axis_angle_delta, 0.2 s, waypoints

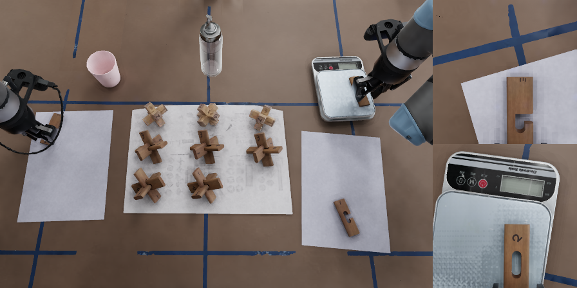R 592 -426 62, 0 0 -100, 19 -98 0, 42. L 485 420 23, 0 0 -100, -25 -97 0, 46. Camera 182 -25 809, 34 -1 -94, 0 -100 1

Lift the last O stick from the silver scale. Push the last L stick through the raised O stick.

right position: 0.1 0.1 -1.5; rotation: -0.85 -0.47 -0.24 0.1; gripper: 4.2
left position: 0.1 -0.1 -0.9; rotation: -0.73 -0.52 0.45 0.1; gripper: 4.6
